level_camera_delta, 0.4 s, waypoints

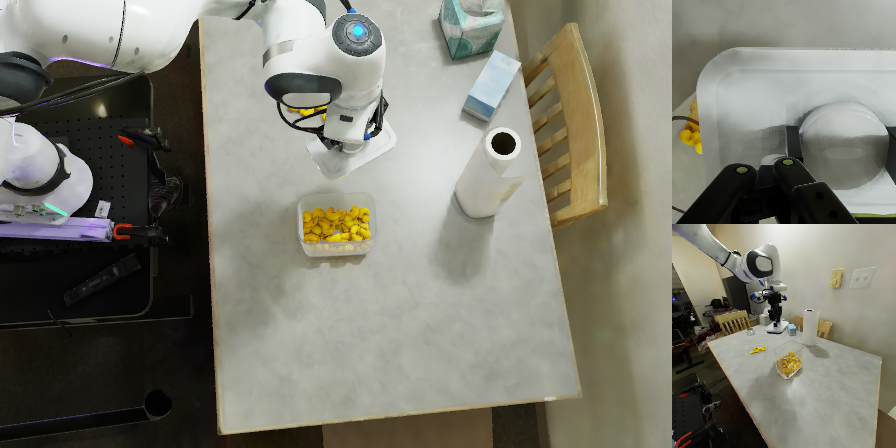R 24 1129 461, 0 100 -3, 86 2 52, 50. Camera 1379, 0 97 25, 100 0 0

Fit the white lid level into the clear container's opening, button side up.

R476489374503549500481
